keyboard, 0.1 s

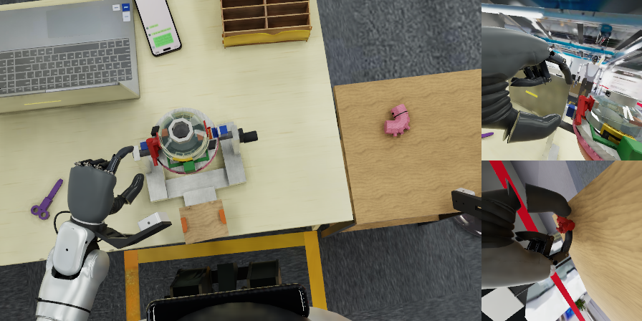R 584 1222 180, 32 95 -7, 32 -4 95, 27, tips 67 95 116, 66 122 143, 46 91 76, 21 106 83, 1 113 79. L -196 1000 197, 43 53 73, 16 75 -64, 52, tips 61 -95 113, 59 -152 127, 32 -104 59, 13 -114 66, -8 -116 61. Camera 1233, 0 98 20, 100 0 0

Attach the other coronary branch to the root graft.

R> w1 x1 L> x1
